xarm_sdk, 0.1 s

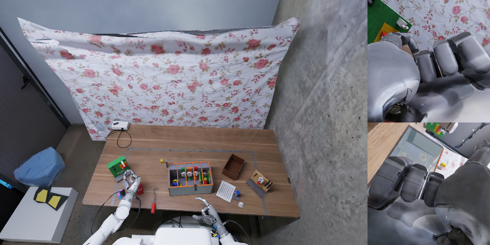R 264 -58 137, 14 99 -1, -98 14 13, 94, tips -65 -110 234, -63 -222 232, -22 -137 133, -3 -139 130, 16 -145 125. L 497 412 142, 71 59 38, 64 -77 0, 0, tips -64 160 214, -68 165 216, -35 144 124, -15 144 123, 4 153 118. Camera -81 -19 1332, 65 3 -76, 3 -100 -2
right.set_servo_cartesian([263.7, -57.6, 136.6, 95.9, 82.2, 177.8])
right.set_gripper_position(850)
right.move_thumb(-65.4, -110.5, 233.8)
right.move_index(-62.9, -221.5, 232.2)
right.move_middle(-21.7, -137.1, 133.4)
right.move_ring(-2.8, -139.1, 130.1)
right.move_little(16.1, -145.4, 124.6)
left.set_servo_cartesian([497.0, 412.3, 142.4, 0.3, -67.9, -140.5])
left.set_gripper_position(0)
left.move_thumb(-64.4, 159.8, 213.7)
left.move_index(-67.5, 164.9, 215.6)
left.move_middle(-35.1, 143.8, 124.1)
left.move_ring(-15.3, 144.2, 123.4)
left.move_little(4.4, 152.7, 117.5)

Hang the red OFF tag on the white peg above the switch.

right.set_servo_cartesian([263.9, -57.7, 136.7, 95.6, 82.2, 177.5])
right.move_index(-62.9, -221.6, 232.2)
left.set_servo_cartesian([478.3, 394.8, 138.4, -2.3, -71.2, -136.1])
left.set_gripper_position(379)
left.move_thumb(-75.7, 141.1, 221.2)
left.move_index(-75.3, 183.6, 221.3)
